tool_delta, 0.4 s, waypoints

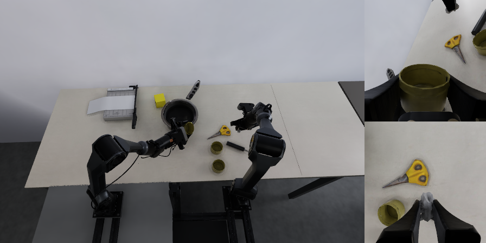R 302 917 533, -24 95 19, 97 21 12, 19. L 27 884 512, 70 32 64, 28 70 -66, 60. Camera 1031, 0 85 53, 100 0 0

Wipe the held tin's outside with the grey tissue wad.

R499447480516507520481 L503496501501500500460
